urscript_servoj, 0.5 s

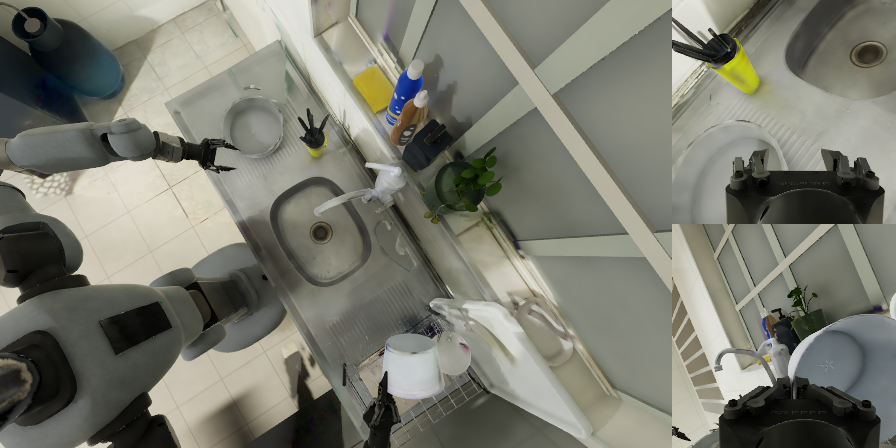R joints 81 -16 -130 84 92 -5 -66, 462 -404 329, 63 77 10, 73 -55 -40, 5. L joints 132 -24 -79 -127 -27 35 30, 395 347 132, 59 -24 -77, -71 -61 -35, 61. Camera 509 -86 1042, 6 8 -99, 85 -53 1
servoj([1.4184, -0.2784, -2.2622, 1.4719, 1.5984, -0.0809, -1.1443]) # right
rq_move(242) # right
servoj([2.3032, -0.4148, -1.3805, -2.2121, -0.4739, 0.6074, 0.5281]) # left
rq_move(103) # left

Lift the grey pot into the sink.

servoj([1.4114, -0.5226, -2.2726, 1.4412, 1.7487, -0.0360, -1.2029]) # right
rq_move(255) # right
servoj([2.4238, -0.3003, -1.5293, -2.1423, -0.3751, 0.6064, 0.7005]) # left
rq_move(105) # left
